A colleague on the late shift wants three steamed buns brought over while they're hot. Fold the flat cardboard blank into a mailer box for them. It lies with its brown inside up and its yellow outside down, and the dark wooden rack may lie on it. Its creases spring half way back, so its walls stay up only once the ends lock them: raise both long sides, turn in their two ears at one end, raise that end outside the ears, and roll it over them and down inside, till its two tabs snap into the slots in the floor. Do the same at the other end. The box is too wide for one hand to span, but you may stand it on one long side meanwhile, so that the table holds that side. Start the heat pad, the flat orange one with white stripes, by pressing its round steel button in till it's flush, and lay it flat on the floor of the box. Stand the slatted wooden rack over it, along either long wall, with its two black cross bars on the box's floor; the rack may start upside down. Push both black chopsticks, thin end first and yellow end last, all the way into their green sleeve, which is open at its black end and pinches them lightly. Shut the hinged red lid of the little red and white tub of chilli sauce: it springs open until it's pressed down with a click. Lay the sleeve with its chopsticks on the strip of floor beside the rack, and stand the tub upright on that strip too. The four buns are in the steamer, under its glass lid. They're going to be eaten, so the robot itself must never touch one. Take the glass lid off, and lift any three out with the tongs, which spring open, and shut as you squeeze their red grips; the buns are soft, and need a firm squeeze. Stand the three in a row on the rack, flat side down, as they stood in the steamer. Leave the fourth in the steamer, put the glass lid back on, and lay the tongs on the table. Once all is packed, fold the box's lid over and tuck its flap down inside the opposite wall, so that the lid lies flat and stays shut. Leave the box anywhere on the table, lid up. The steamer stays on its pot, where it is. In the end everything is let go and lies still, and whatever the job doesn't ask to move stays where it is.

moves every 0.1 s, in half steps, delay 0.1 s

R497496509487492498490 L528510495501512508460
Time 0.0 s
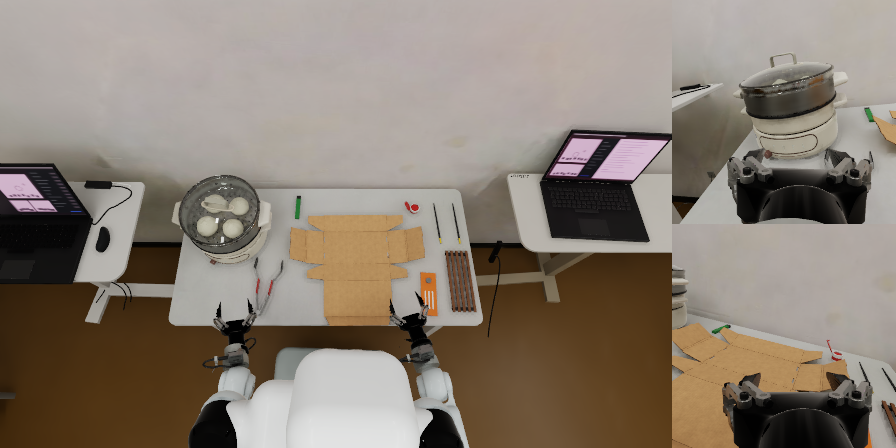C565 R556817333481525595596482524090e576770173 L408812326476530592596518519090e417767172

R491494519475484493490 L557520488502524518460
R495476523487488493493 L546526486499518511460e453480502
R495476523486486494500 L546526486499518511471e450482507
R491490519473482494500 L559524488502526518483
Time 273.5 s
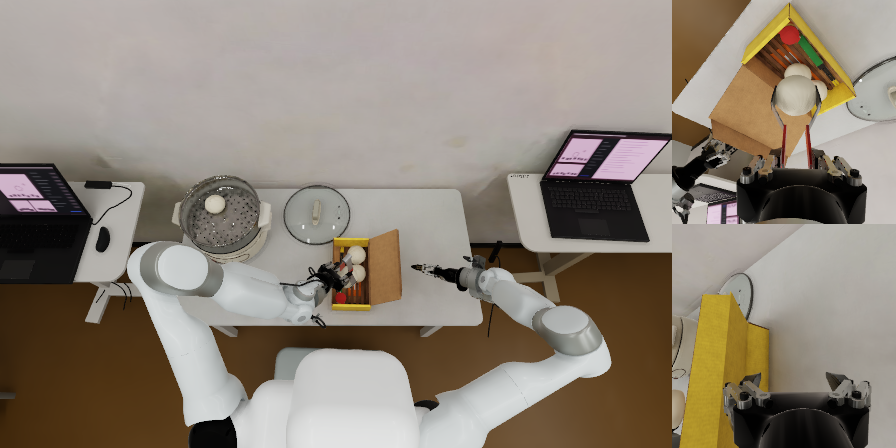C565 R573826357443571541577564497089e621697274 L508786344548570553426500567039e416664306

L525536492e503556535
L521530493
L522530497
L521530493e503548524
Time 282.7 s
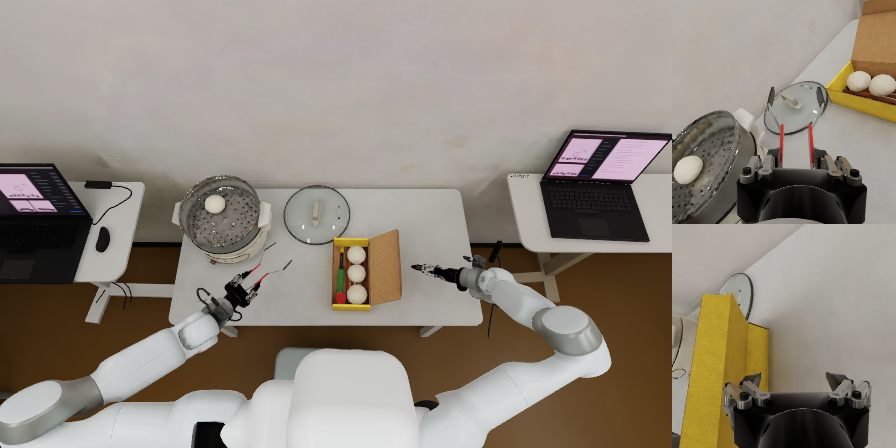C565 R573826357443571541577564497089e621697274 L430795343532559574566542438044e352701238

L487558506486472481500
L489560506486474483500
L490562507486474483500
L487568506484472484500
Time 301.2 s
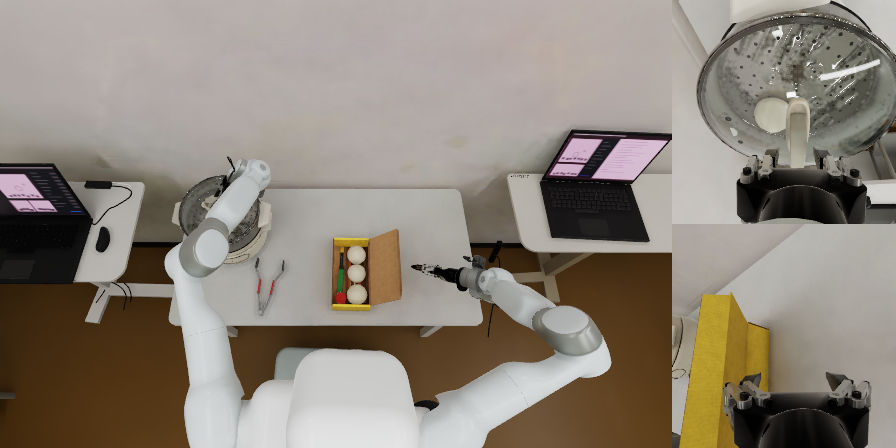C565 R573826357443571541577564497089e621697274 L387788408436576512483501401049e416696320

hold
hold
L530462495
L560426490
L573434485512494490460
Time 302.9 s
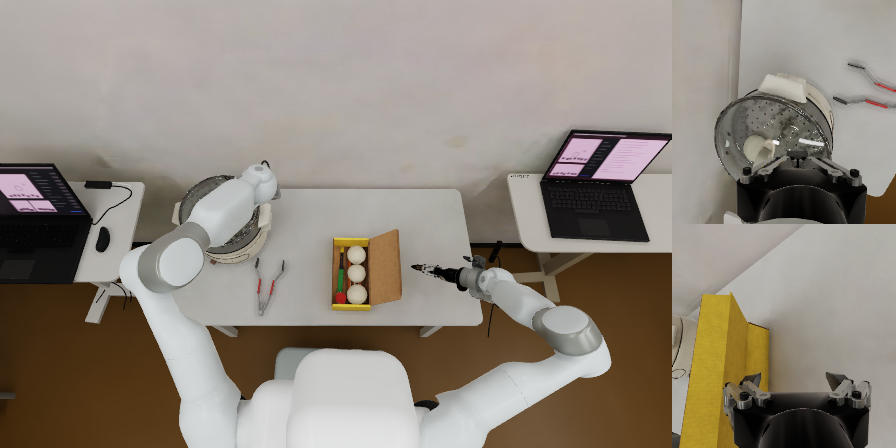C565 R573826357443571541577564497089e621697274 L420772388466592520519528406000e415660302

L544490461510482480500e530446461
L531484471508488487500
L531492471507488487500
L547498464508482479500e513466469
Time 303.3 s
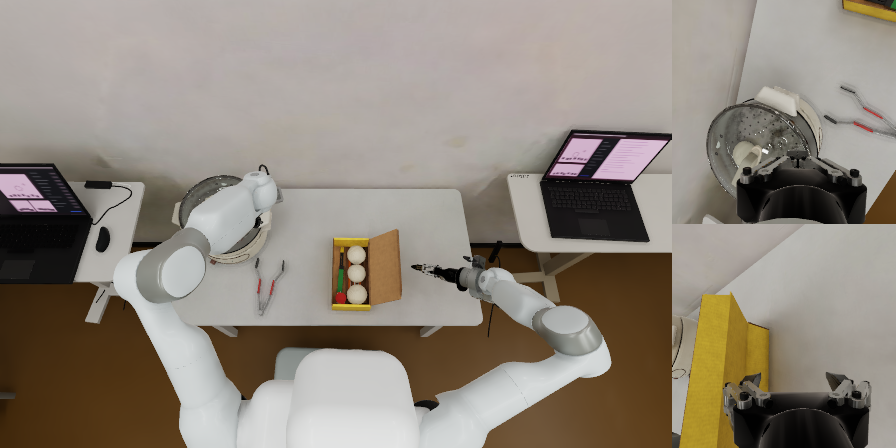C565 R573826357443571541577564497089e621697274 L428770382476594523533530410000e419652296

L537496470506486486500e523468472
L533504471507484487500
L547514468507480483500
L543512470503486484500e517484486
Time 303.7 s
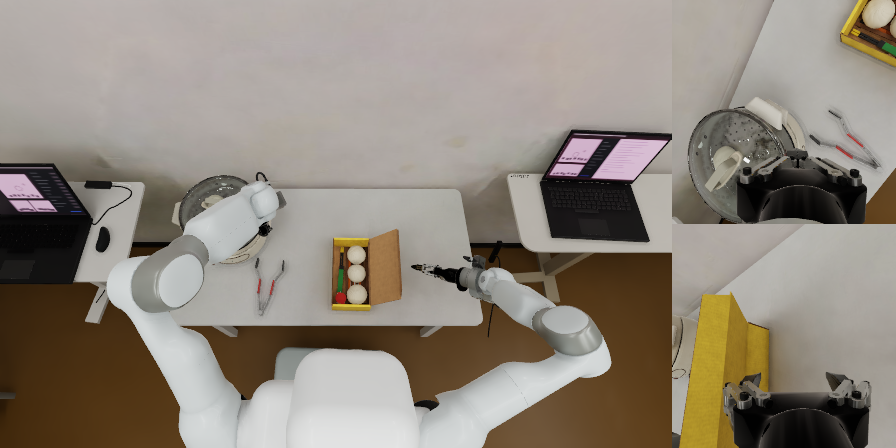C565 R573826357443571541577564497089e621697274 L437771376485596525549529418000e420648292

L545518475504484486500e531484492
L543526478504478486500
L536526476500484487500
L538532482502482487500
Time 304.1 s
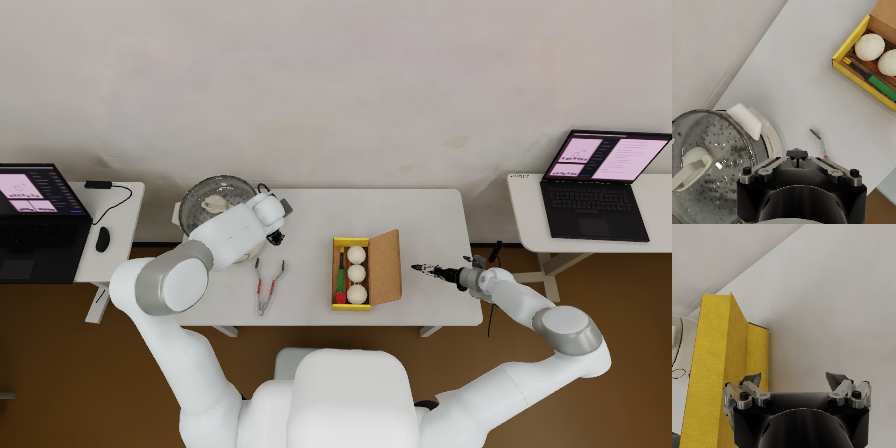C565 R573826357443571541577564497089e621697274 L446776370493596526563524426000e423646291

L545544484503476484500e517510515
L538542480500482487500e517510515
L529544485499482492500
L535552491501476489500
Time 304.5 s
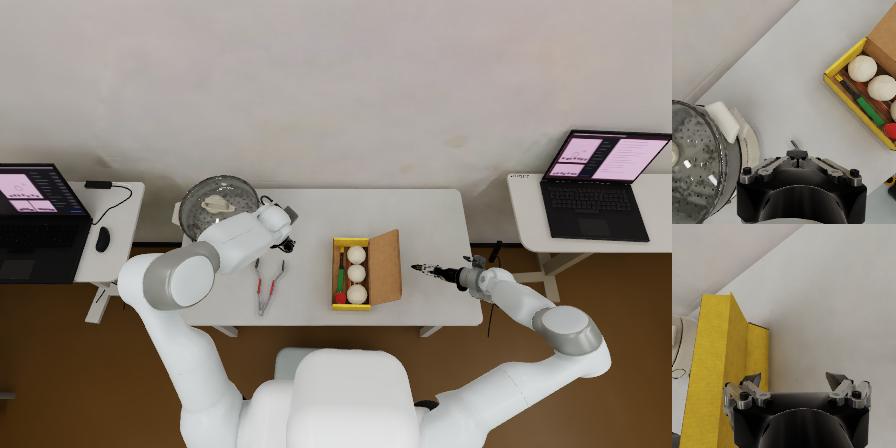C565 R573826357443571541577564497089e621697274 L454783367500596527576518438000e424649294

L534546487499480490500
L532546488498480492500e477540534
L536552493499474492500e467552542
L535546491499478490500
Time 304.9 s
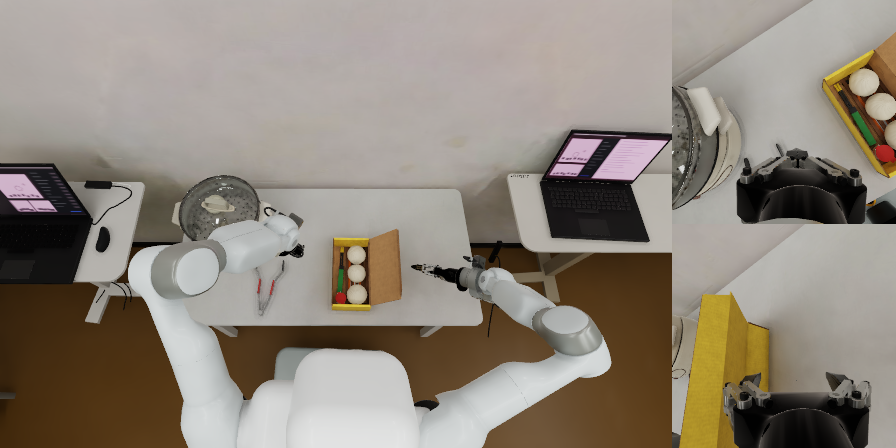C565 R573826357443571541577564497089e621697274 L461793365501596527587512452000e423655300

L534544494499478492500
L536552495499472492500e479562540
L531546492498480494500e463566537
L534544494500478494500
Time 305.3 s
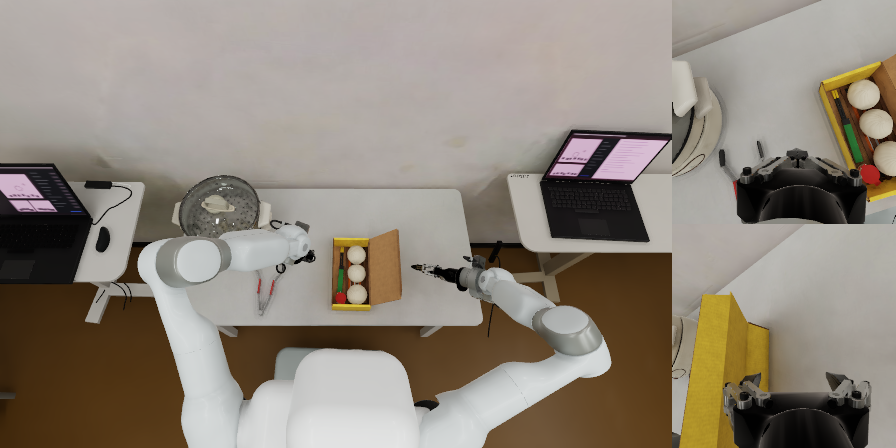C565 R573826357443571541577564497089e621697274 L467804363502596527595507469000e420665307

L535544497502476493500
L531544492499480496500e478570530
L515524500499488498500e459564521
L519518500501490496500
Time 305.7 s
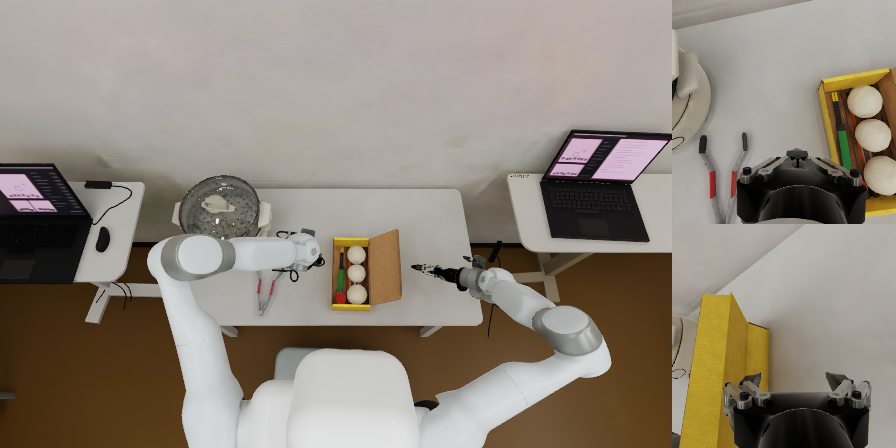C565 R573826357443571541577564497089e621697274 L473812361501596527599503484000e417676313

L515518502501486497500
L516522497500488500500e480554515
L513518500499490498500e476552512
L513514500501492497500
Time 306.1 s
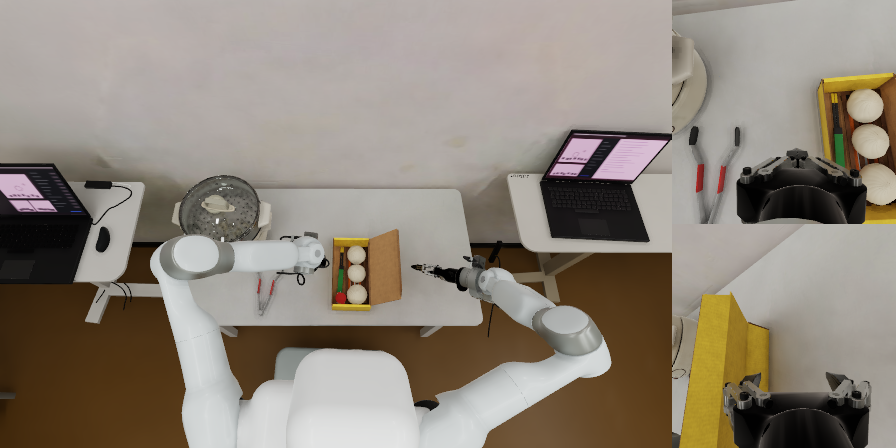C565 R573826357443571541577564497089e621697274 L476816360500596527600502492000e413686316

L509510501502492499500
L508512499500494500500e479546507
L509512501500494500500e470558505
L508512499499492498500
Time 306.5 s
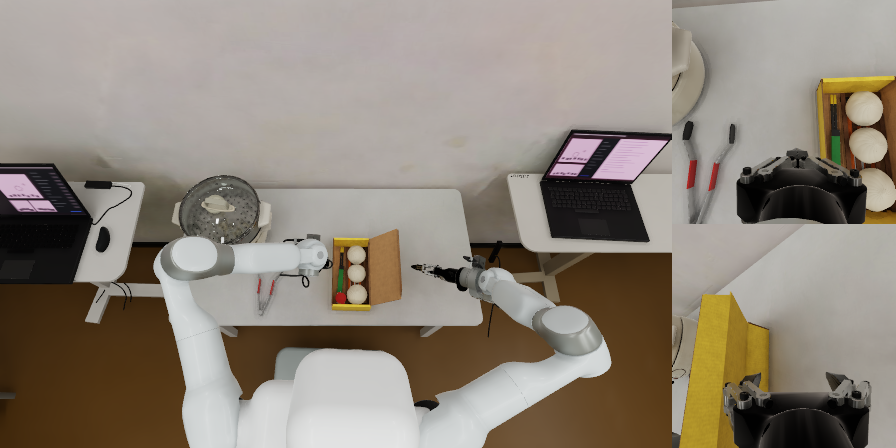C565 R573826357443571541577564497089e621697274 L478819360499596528600502497000e411693317

L509504501
Le492512501
Le491512499
hold
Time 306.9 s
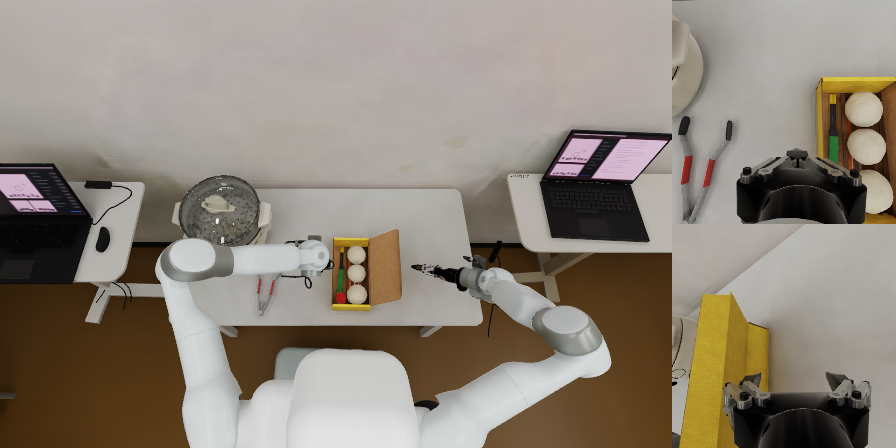C565 R573826357443571541577564497089e621697274 L479820360499596528600501499000e409697318

L497500503
L497500503
L497500503
L499500503
hold
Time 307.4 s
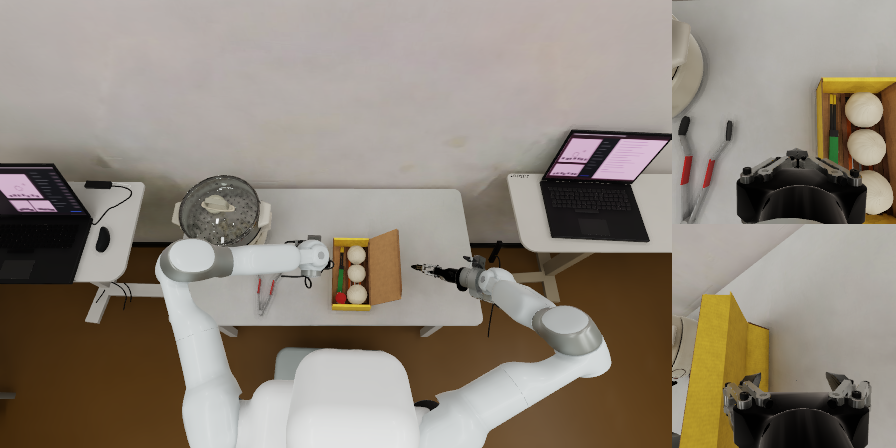C565 R573826357443571541577564497089e621697274 L479820360499596528600501500000e409698318

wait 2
R482514504
R462528506
R451536503497496499500
R448538500
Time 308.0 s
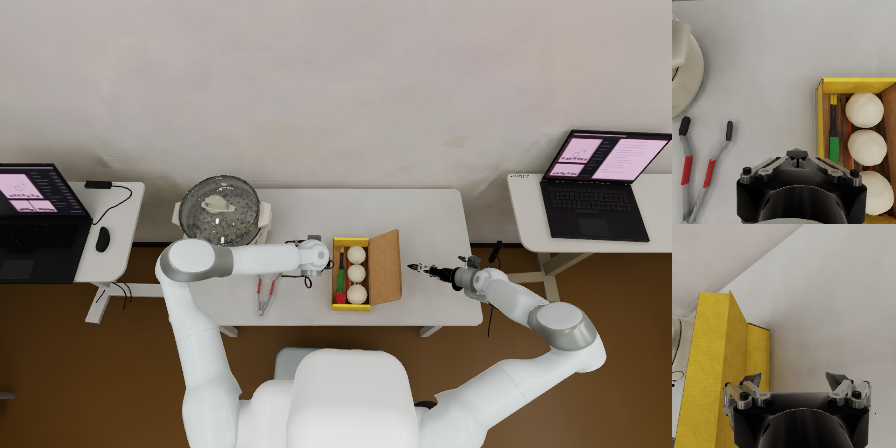C565 R569829359443571541577564497089e619699277 L479820360499596528600501500000e409698318

R440518502
R430500497e496504508
R449492499e501504497
R449488499
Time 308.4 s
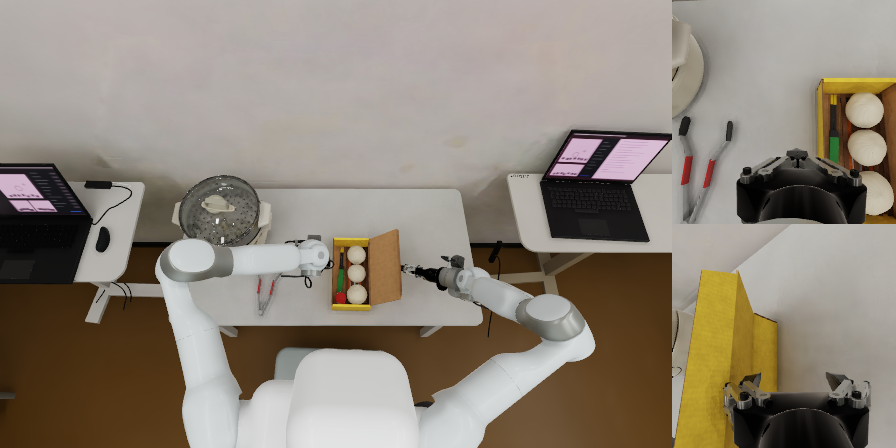C565 R557832359443572540578563498089e617700281 L479820360499596528600501500000e409698318

R443490499
R451488499
R448486502
R440486502
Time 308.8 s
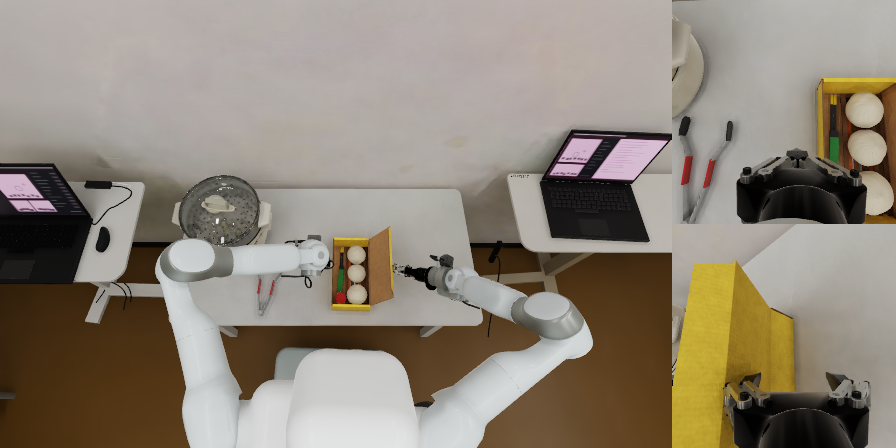C565 R548831359443572540578563498089e616700283 L479820360499596528600501500000e409698318

R448486500e497504505
R452498500e498514507
R444508501
R431510494
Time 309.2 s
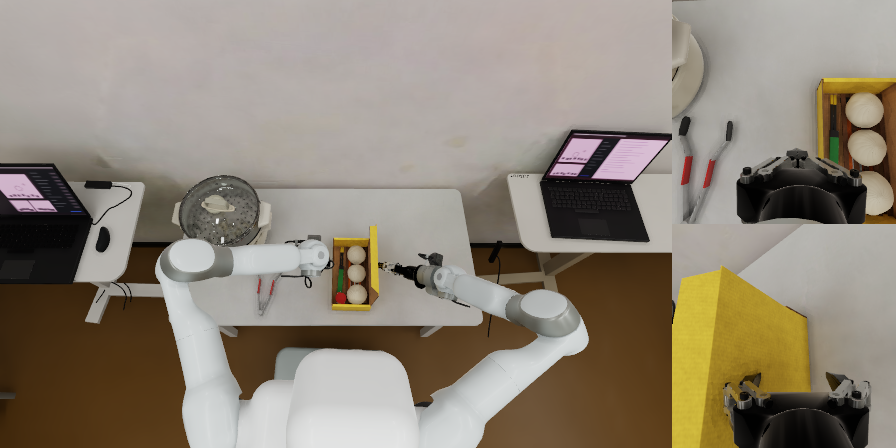C565 R539829360443572541578563498089e614701285 L479820360499596528600501500000e409698318

R435508493
R450508495e493520513
R463514495e497524509
R472516496
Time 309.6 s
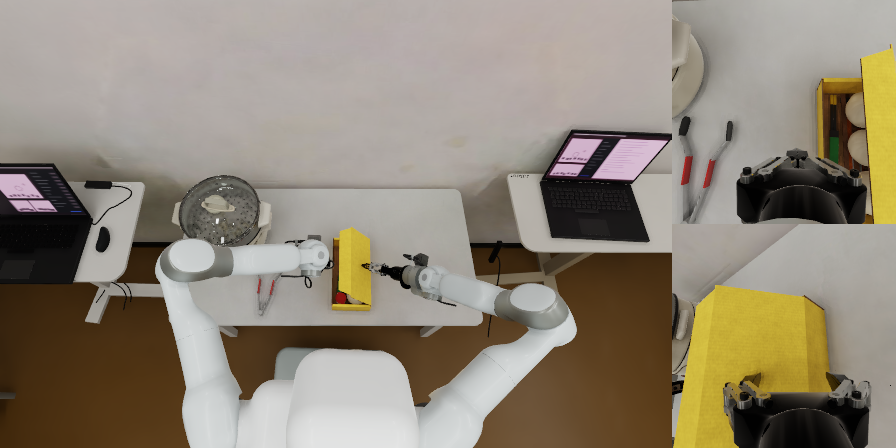C565 R528831360443572540578563498089e611703289 L479820360499596528600501500000e409698318

R480518496
R482516497
R485514498
R487512498499500498500e501518502
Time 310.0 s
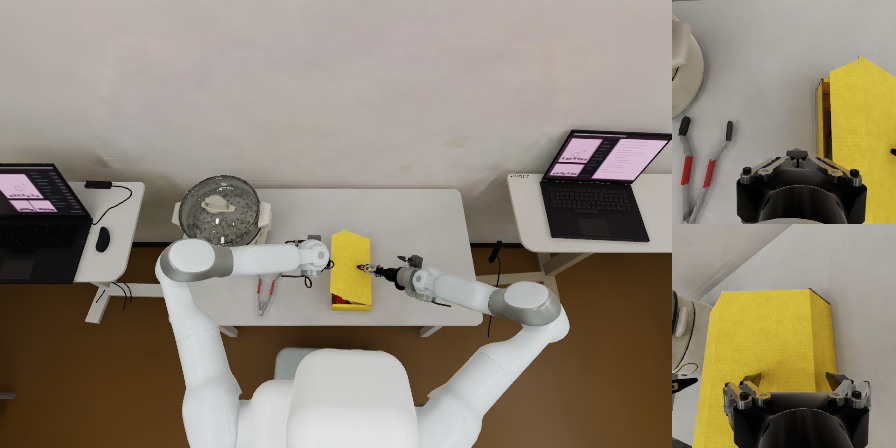C565 R524834359443571540577563498089e610706291 L479820360499596528600501500000e409698318

R487510500e504520499
R487510498
R491510497
R497506499
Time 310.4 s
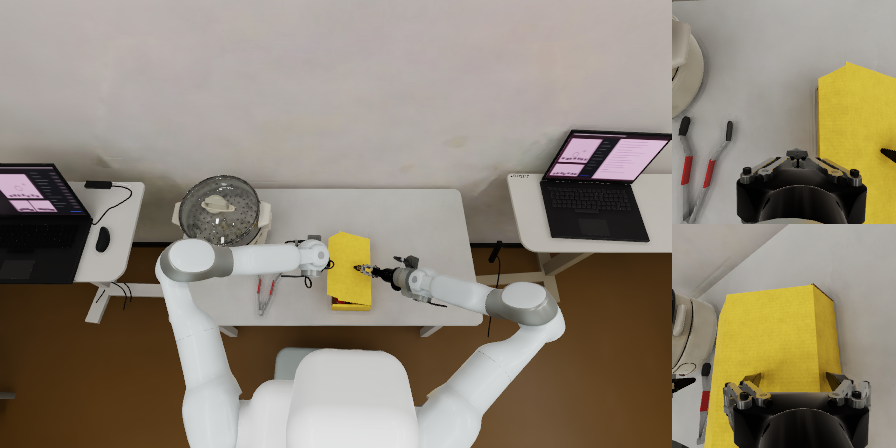C565 R521835360443572540578563498089e610709292 L479820360499596528600501500000e409698318

hold
hold
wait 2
L520516502499502498500
L539532504
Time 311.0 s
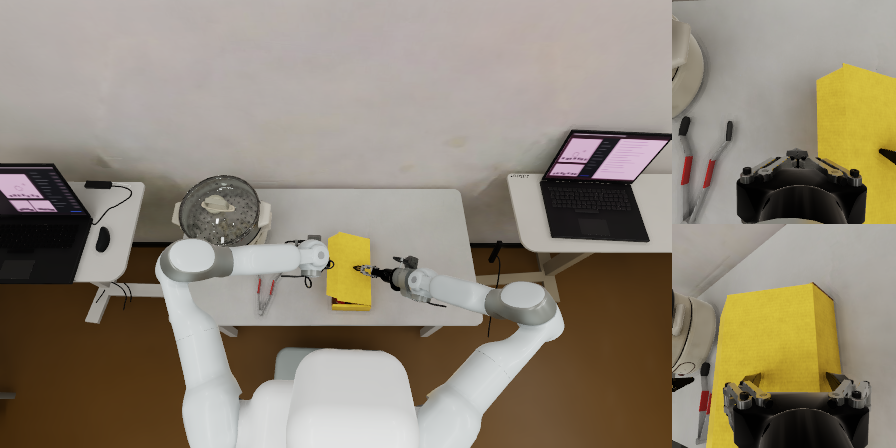C565 R521836360443572540578563498089e609709292 L479820360499596528600501499000e409699318

L536540501e510568512
L522538504e493576504
L516536499
L521530500
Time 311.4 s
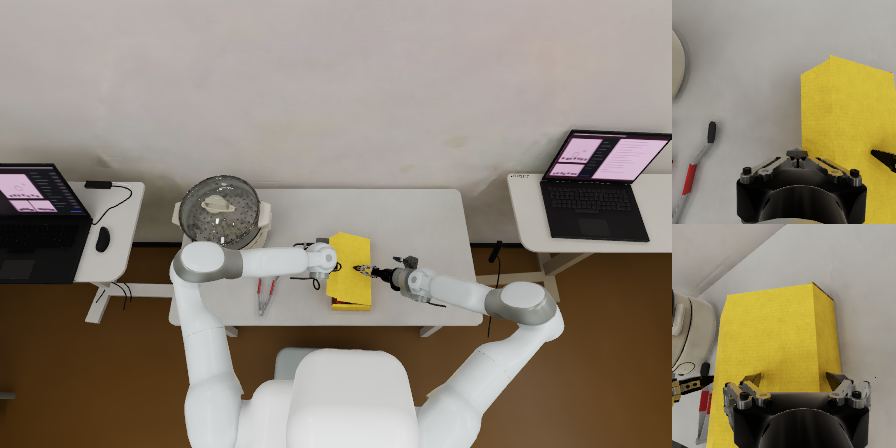C565 R521836360443572540578563498089e610709292 L485828361500596528600501498000e411710320

Re508510491 L523522501e504554501
Re510512491 L527518500e499560498
L532514496500502487500
L530512497500506479500
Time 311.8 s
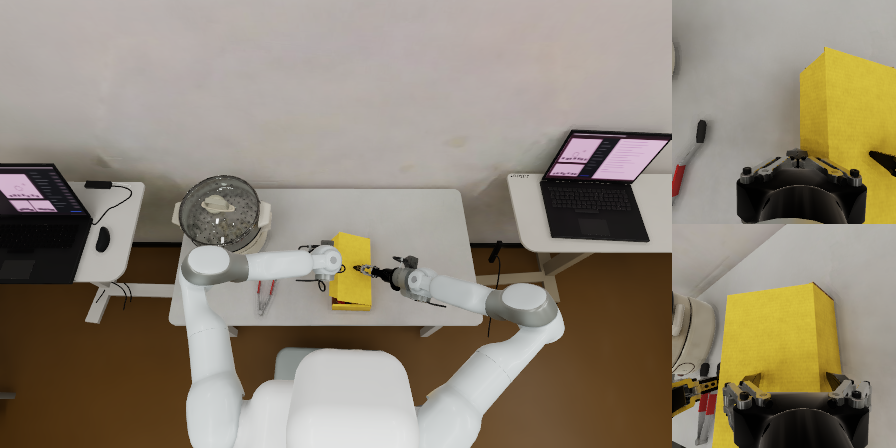C565 R521836360443572540578563498089e610710291 L489833361500596528600500498000e411719320

L520508496500508473500e447532477
L515506495501508470500e438534471
L514506491499508471500
L516504491499510471500
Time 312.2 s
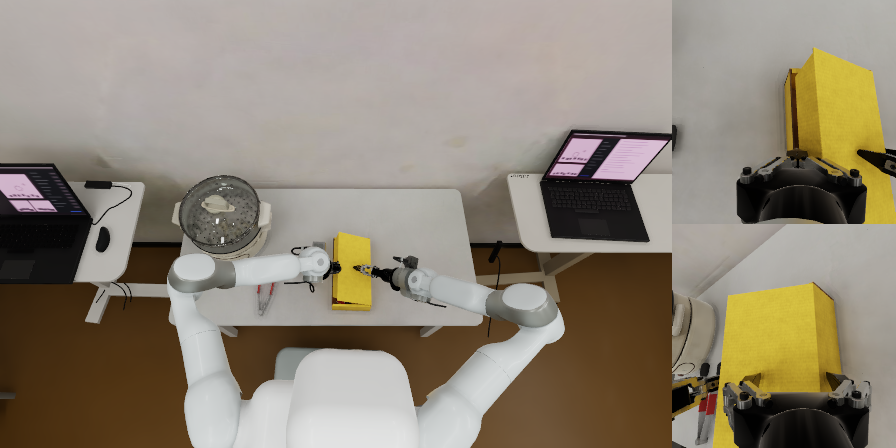C565 R521836360443572540578563498089e610710291 L492835362520594529598481493000e402725316

R497502499499500496500 L515504493501510470500
L512504492501508470500
R496504499501500489500e499502503 L512504492501506477500
R496506499500500481500e492500509 L512504492500506485500
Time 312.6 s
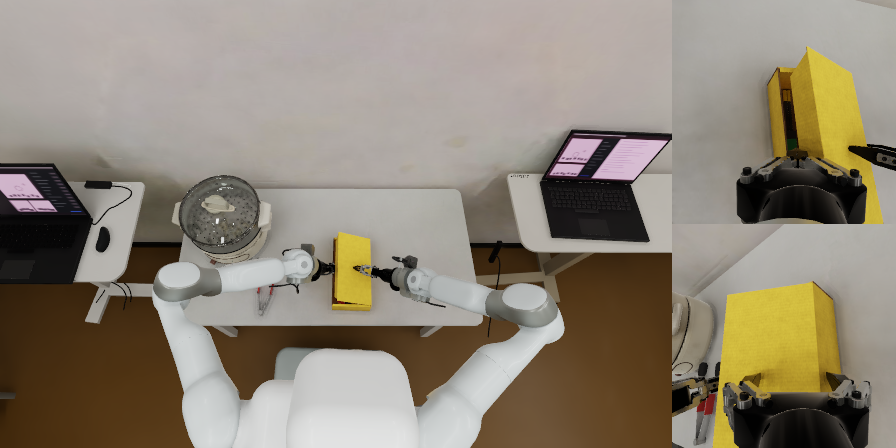C565 R521836359445574540580560497089e610710292 L495836361540587528592462486000e394728311

R492506501500500479500 L509500495499504492500
R490506501499498477500 L502498499
R490506501500498475500 L496498499
R490506501501498477500 L491498499
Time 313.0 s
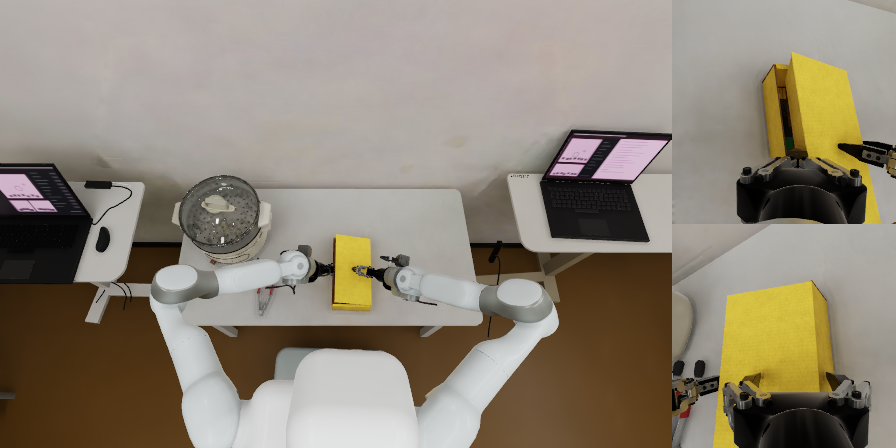C565 R521838359458581540588547497089e607709295 L495837361545585527589458484000e392729309

R489504499499498484500e479502519 L487494500
R492502501500500487500e490506509 L487492498
R496502499499500492500 L489490497
R497504499499500492500 L488492495
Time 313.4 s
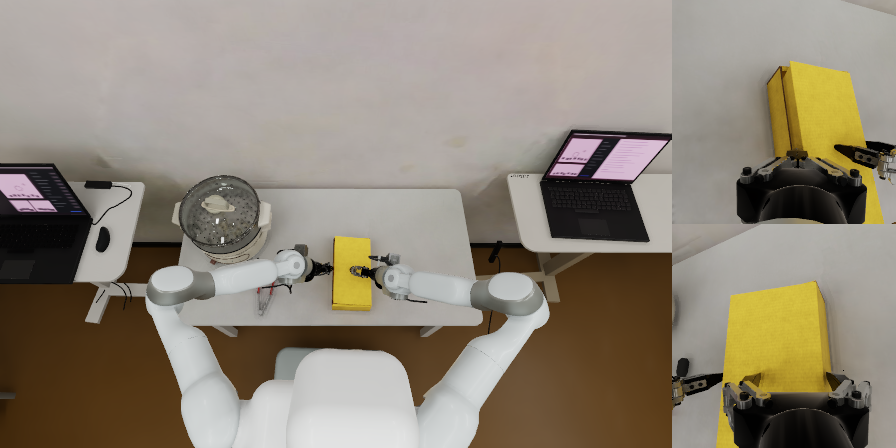C565 R520839360467586540593537497089e603709299 L493836361545585527589458485000e390728308

R498502501499500492500 L486494496
R498502501499500492500 L485496498
L489496499
Re502508499 L495496497
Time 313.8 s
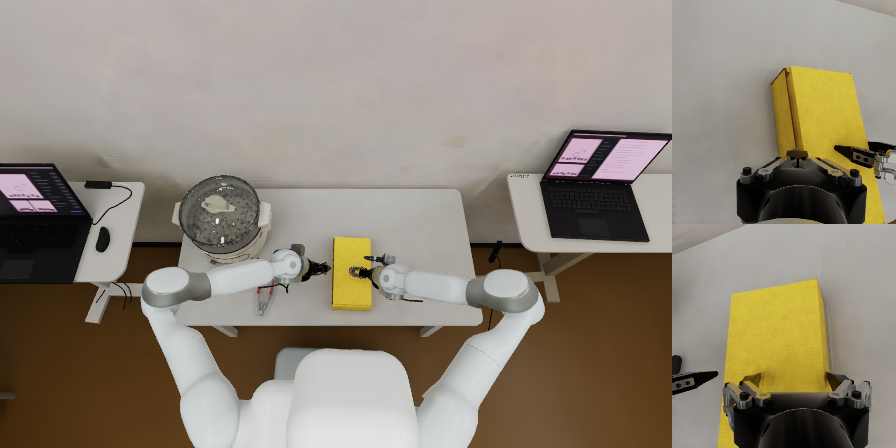C565 R520840359471587539595532497089e601709300 L490835361545585527589458485000e388727307

Re505508496 L499498496
hold
hold
hold
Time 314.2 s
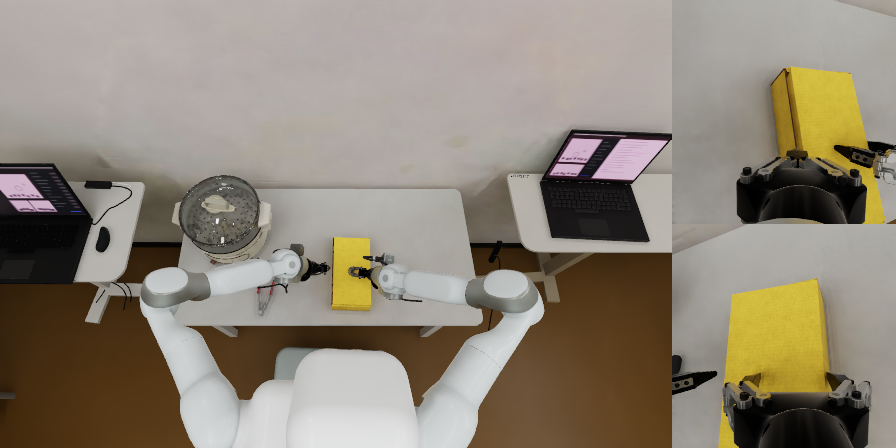C565 R520840359471588539595532498089e601709300 L490835361545585527589458484000e388727307

hold
hold
hold
hold
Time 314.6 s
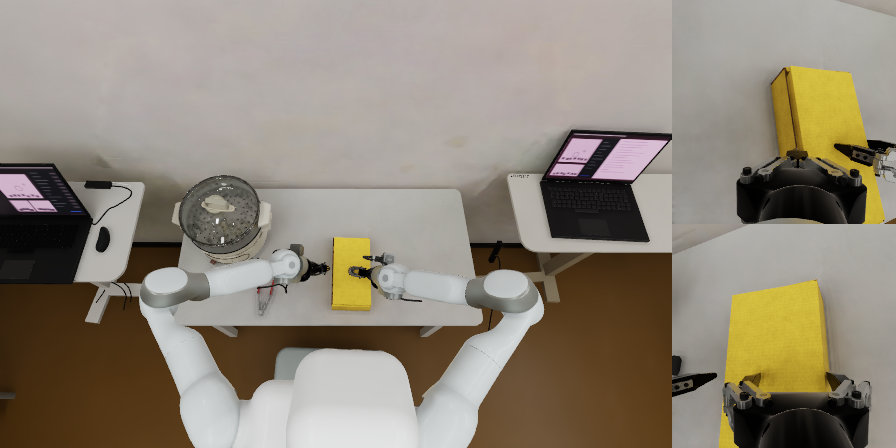C565 R520840359472588539595532497089e601709300 L490835361545585527589457484000e387727306

R502504499
R504508501
R504510501
R503510501
R502512499
R502512499
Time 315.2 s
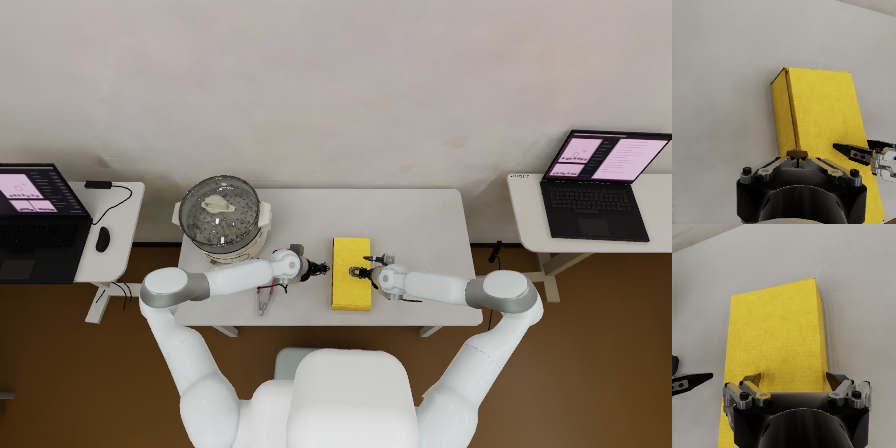C565 R520841359472587539595532497089e601710300 L490835361545585527589457484000e387727306

R502512499e504516499
R500500500
R500500500500500500500
hold
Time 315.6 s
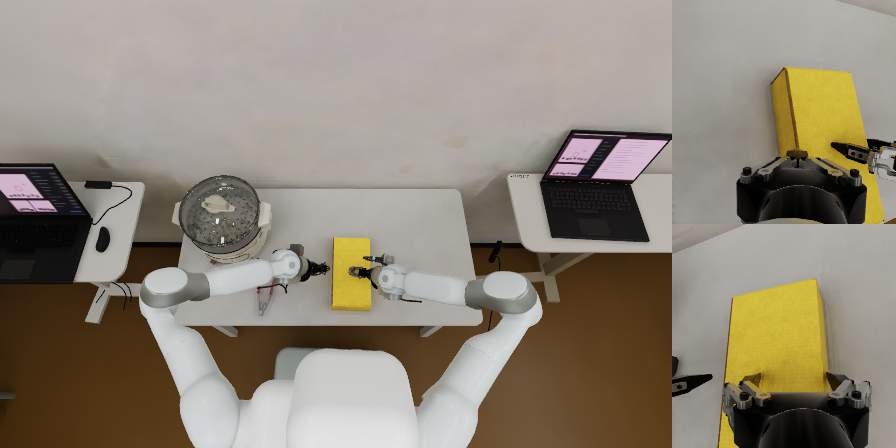C565 R520841360472587540595532498090e602711300 L490835361545585527589457484000e387726306

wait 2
R500456500 L470470493
R500410500 L441440485
R521414506 L434436485500498500540
R545444503e552484446 L449448478500500500540
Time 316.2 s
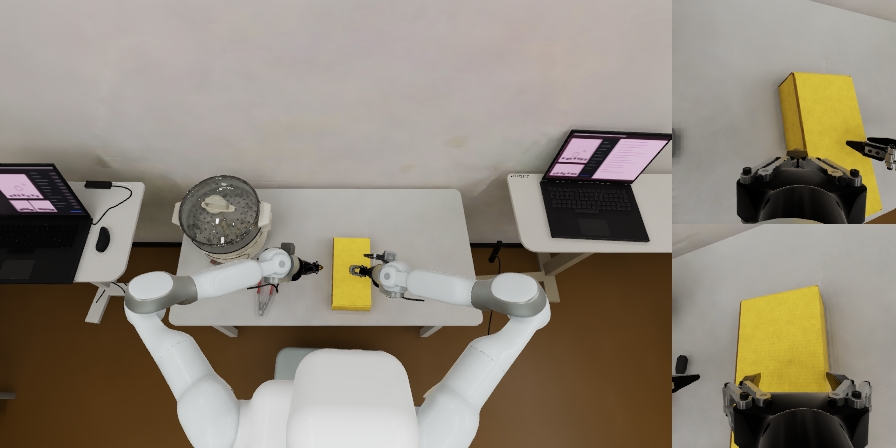C565 R521832359472588539595532498090e605707297 L482827360545585527589457485004e380722301

R563464493e554496439 L451456478500502500540
R541474497 L469472487500500500532
R542474499 L469470489500500500519
R550472493 L457460482500500500509
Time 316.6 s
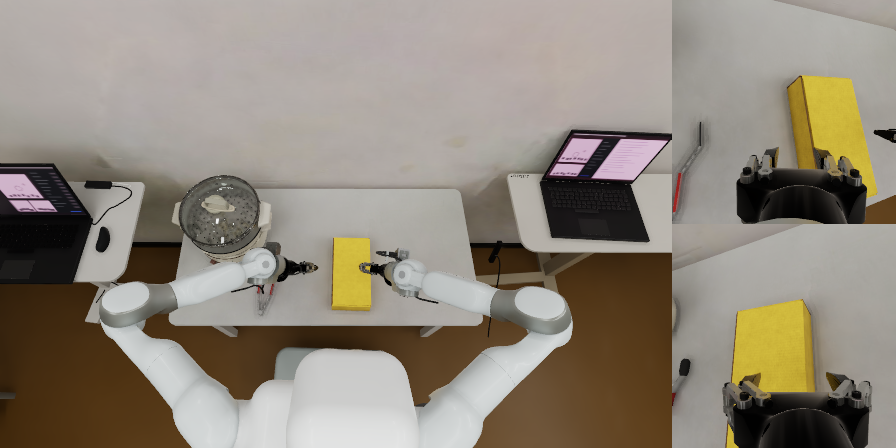C565 R530825358471587539595532498090e613705287 L473819356546585527589457484054e372717293

R555468495 L450458487
R541474497 L467470487
R533478498 L487488493
R530480497
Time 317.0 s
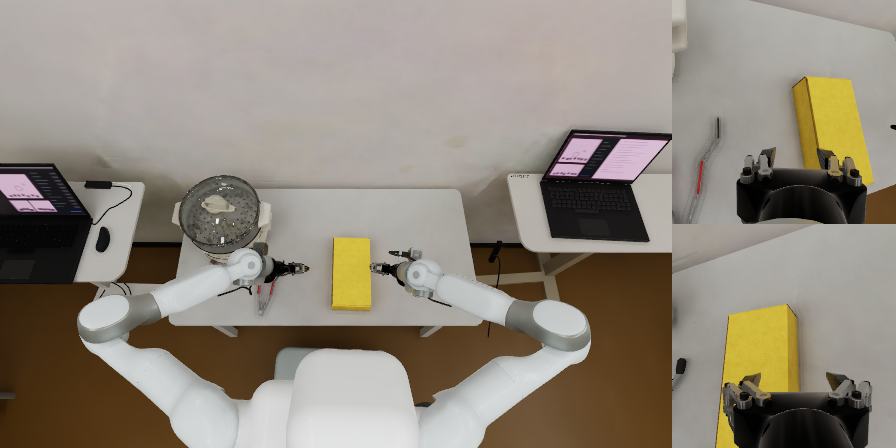C565 R539821356472587539595532498090e619703279 L465812354546585527589457485059e366714285

R529480497
R525484498 Le505484509
R518486498 Le507482508
R515488500
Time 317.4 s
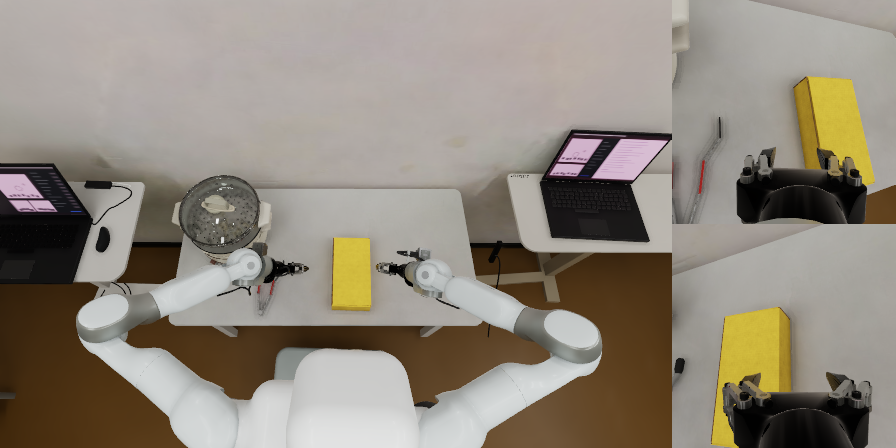C565 R544818356472587540595532498090e622703273 L465812353545585527589457485059e366713285

R513490500
R513490500
R512490498e510508480
R510492499e509508482
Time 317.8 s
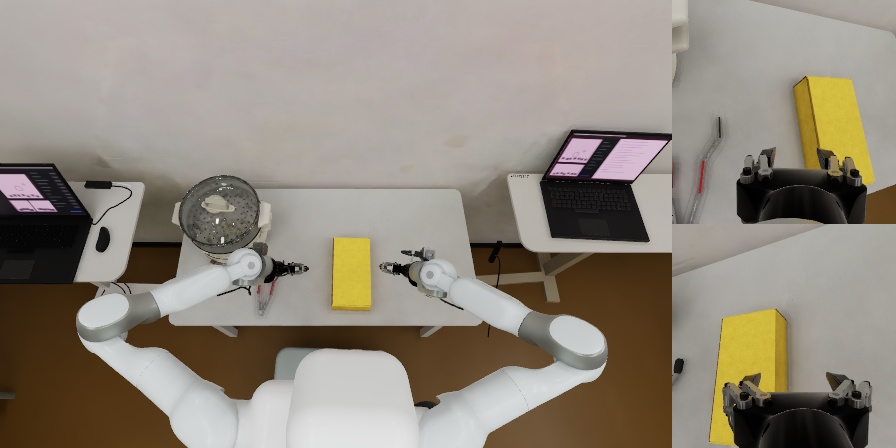C565 R546816355472587540595532498090e623703271 L465812353545585527589457485059e366712286

R506496500 Le504486507
Le504488505
hold
hold
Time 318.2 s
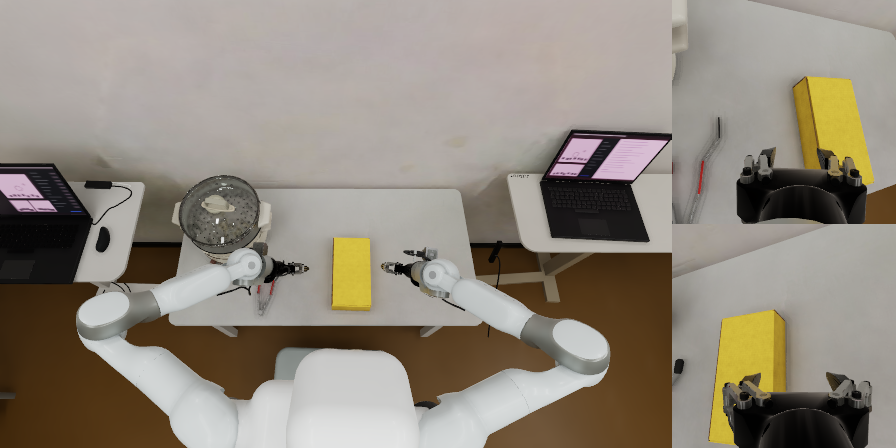C565 R548816355472587540595532498090e624704269 L465812353545585527589457485059e367711286

hold
hold
hold
hold
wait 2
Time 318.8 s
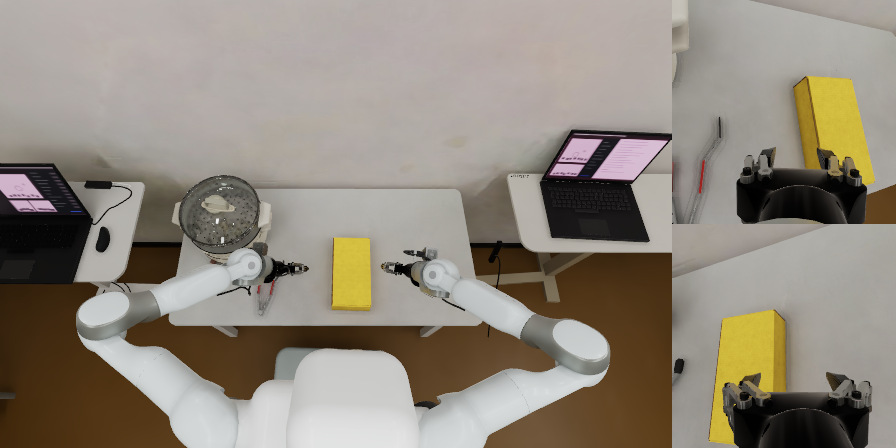C565 R547816355471587540595532498090e624704269 L465812353545585527589457485059e367711286

hold
hold
hold
hold
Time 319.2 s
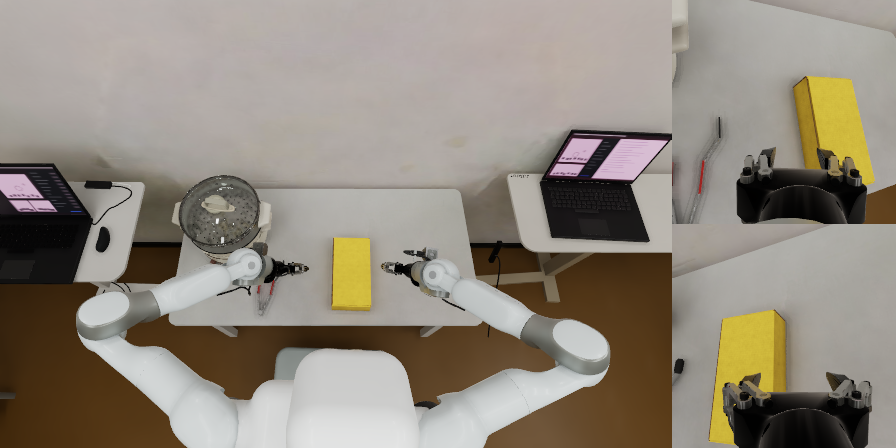C565 R547815355471587540595532498090e624704269 L465812353545585527589457485059e367710286

hold
hold
hold
hold
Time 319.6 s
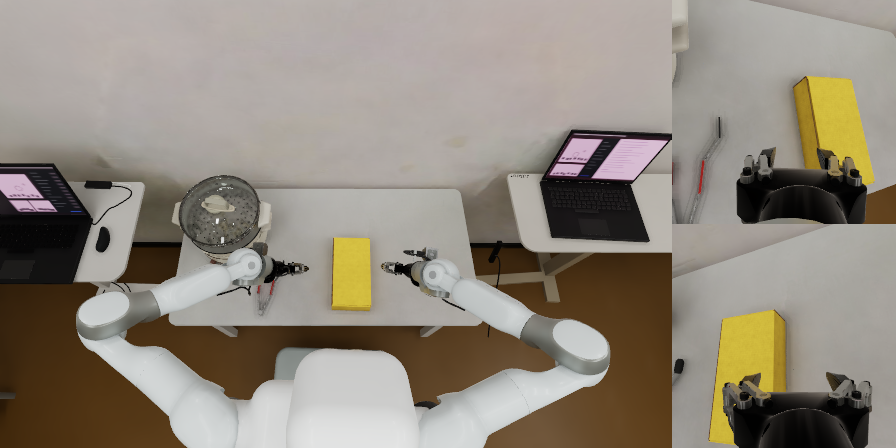C565 R547815355471587540595532498090e624704269 L465812353545585527589457485059e367710286

done
